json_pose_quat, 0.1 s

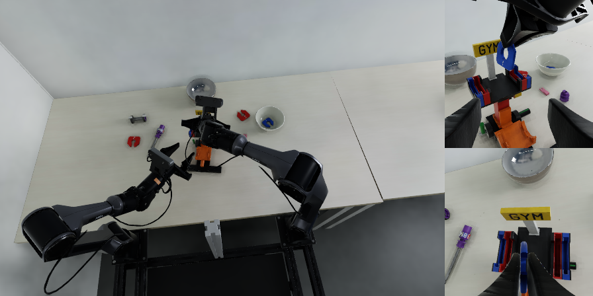R 366 -1 237, 68 14 -72, -7 -97 -25, 5. L 264 76 213, 76 -61 -23, -63 -77 -5, 60. Camera -156 -33 998, 47 -3 -88, -9 -100 -1
{"right": {"position": [0.366, -0.001, 0.237], "rotation": [0.104, -0.924, 0.078, -0.360], "gripper": 0.005}, "left": {"position": [0.264, 0.076, 0.213], "rotation": [0.189, 0.734, -0.277, 0.591], "gripper": 0.060}}

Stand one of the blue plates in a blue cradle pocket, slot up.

{"right": {"position": [0.378, -0.026, 0.222], "rotation": [0.024, -0.927, 0.080, -0.365], "gripper": 0.000}, "left": {"rotation": [0.189, 0.734, -0.276, 0.591], "gripper": 0.061}}
